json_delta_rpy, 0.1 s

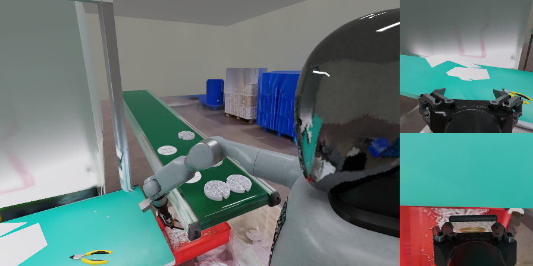R 631 -364 84, 3 -34 -94, 86 -47 20, 76. L 536 315 379, 93 -27 -26, -27 -96 1, 101. Camera 107 344 860, 41 -86 -31, -90 -43 0

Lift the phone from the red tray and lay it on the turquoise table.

{"right": {"position": {"x": -0.5, "y": 3.6, "z": 10.9}, "grip": 0.54}}
